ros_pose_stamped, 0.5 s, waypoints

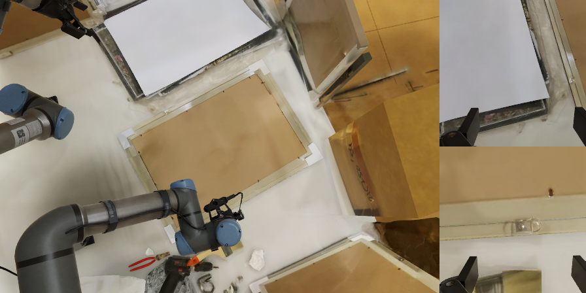R 573 -397 51, -1 10 -99, 99 12 0, 88. L 379 311 414, 47 -3 -88, -1 -100 3, 87. Camera 573 -352 1315, 6 18 -98, 95 -32 0
right_pose: {position: {x: 0.5731, y: -0.3974, z: 0.0514}, orientation: {x: -0.662, y: -0.748, z: -0.034, w: 0.038}}
right_gripper: {position: 0.0876}
left_pose: {position: {x: 0.3786, y: 0.3107, z: 0.4143}, orientation: {x: 0.969, y: -0.003, z: 0.245, w: 0.014}}
left_gripper: {position: 0.0874}

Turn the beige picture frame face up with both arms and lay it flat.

right_pose: {position: {x: 0.5726, y: -0.3974, z: 0.0505}, orientation: {x: -0.662, y: -0.748, z: -0.034, w: 0.039}}
left_pose: {position: {x: 0.4495, y: 0.2878, z: 0.3128}, orientation: {x: 0.960, y: -0.215, z: 0.177, w: 0.022}}
